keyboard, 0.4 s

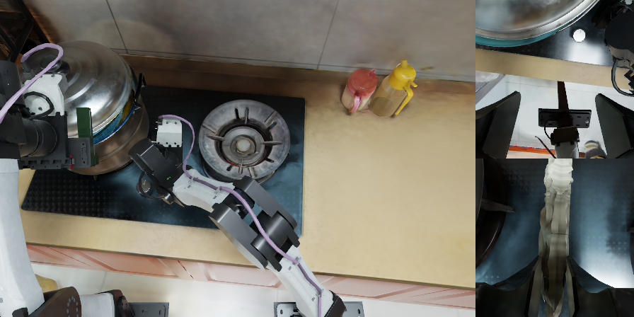R -192 862 438, -14 55 83, 99 16 6, 25. L -312 581 288, 1 88 48, 100 -2 2, 87. Camera 895, 0 90 44, 100 0 0

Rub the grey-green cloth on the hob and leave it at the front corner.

R> d2 f6 w24 k1 l1 x25
